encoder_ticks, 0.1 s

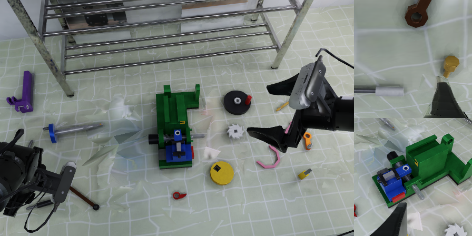R joints 0 78 -54 64 49 -90, 335 -149 216, 49 65 -58, 81 -59 3, 100. L joints 2 93 -50 26 46 89, 296 374 56, 11 35 -93, -95 31 0, 35. Camera 92 59 676, 47 -7 -88, -14 -99 0
2051,2938,1439,2775,2605,1023,100,2068,3107,1475,2339,2574,3064,35

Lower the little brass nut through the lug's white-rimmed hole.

2051,2938,1439,2775,2605,1023,100,2069,3113,1474,2343,2572,3060,34
